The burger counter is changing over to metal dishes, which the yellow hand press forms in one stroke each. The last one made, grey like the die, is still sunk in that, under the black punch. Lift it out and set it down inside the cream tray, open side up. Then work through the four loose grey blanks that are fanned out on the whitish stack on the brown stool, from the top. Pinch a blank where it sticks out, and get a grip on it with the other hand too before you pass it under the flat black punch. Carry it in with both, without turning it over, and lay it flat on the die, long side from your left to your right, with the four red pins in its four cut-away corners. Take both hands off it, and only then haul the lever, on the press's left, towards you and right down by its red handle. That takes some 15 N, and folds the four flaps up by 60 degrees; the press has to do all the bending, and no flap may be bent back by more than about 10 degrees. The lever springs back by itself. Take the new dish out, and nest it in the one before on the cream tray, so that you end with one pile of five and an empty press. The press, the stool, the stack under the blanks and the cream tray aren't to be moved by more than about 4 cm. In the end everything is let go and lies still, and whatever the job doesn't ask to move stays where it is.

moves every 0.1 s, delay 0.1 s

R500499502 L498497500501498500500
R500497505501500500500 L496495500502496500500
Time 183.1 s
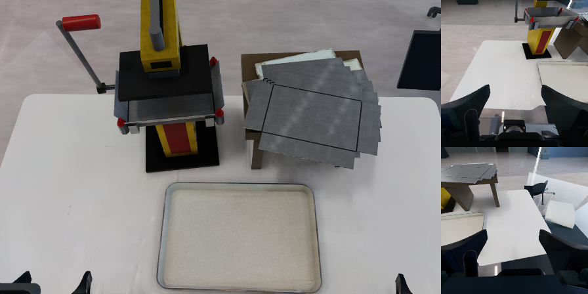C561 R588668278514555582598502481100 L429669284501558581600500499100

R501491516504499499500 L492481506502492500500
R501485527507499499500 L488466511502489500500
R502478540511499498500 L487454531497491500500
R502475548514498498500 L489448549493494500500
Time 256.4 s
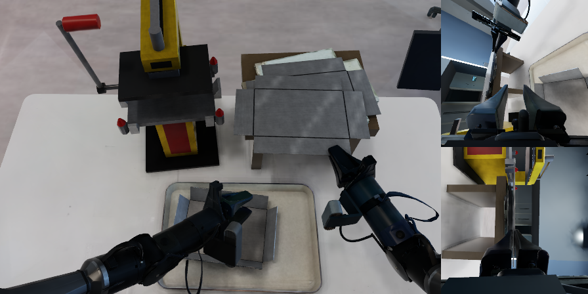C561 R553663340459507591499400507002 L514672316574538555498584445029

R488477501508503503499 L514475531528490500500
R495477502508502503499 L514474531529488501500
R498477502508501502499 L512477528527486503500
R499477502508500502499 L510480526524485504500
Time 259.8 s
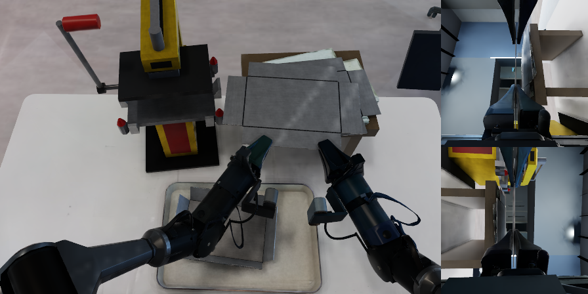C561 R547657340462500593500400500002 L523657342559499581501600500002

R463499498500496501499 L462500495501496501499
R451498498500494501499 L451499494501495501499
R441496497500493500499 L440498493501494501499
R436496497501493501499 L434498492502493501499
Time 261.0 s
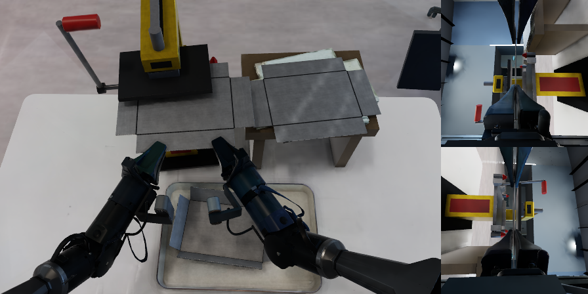C561 R496655342447500585500400499002 L472655340545498589501600501002

R478502528499497501499 L478504527
R486502534 L487504534
R491500532 L493502533
R493499528 L494501529
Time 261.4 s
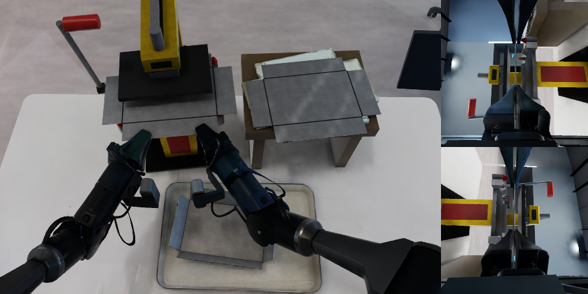C561 R489657351445501584500400500002 L465657349543499590501600500002

R495499520 L496501521
R496498514 L496500514
R497498507 L497500508
R498497504 L498499504
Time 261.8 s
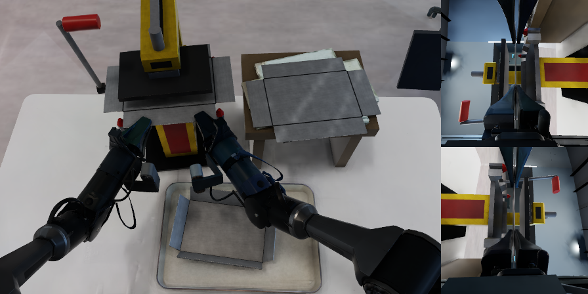C561 R488658358445501584500400501002 L464658356543499590501600500002

R498497502 L498499502
R498497501 L498499501
R498497501 L498499501
R498497501 L498499501
R498497500 L498499501
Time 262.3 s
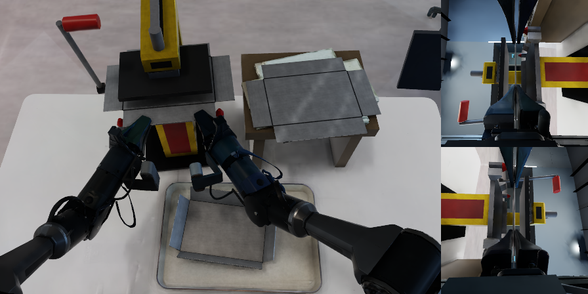C561 R488658358445501584500400501002 L464658356542499591501600500002

R499498500
hold
hold
hold
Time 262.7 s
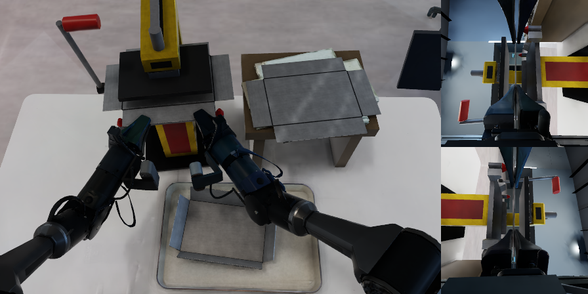C561 R488657358444501583499400500002 L464658356542499591501600501002

hold
R499501500 L499502500
R499503500 L499503500
R498504500 L498506501
R497506500 L498507500
